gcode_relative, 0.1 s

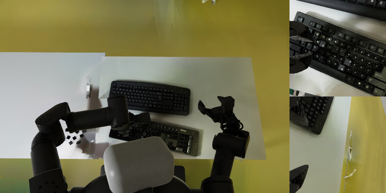R 479 -343 121, 77 21 -59, 25 -97 -2, 92. L 325 87 41, 1 0 -100, -99 -17 -1, 28. Camera 69 -24 1301, 33 1 -94, 1 -100 -1

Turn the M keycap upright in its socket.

T2 G91 G1 X-0.9 Y-1.8 Z-0.6 A-0.7 B-0.3 C5.4 S27.2
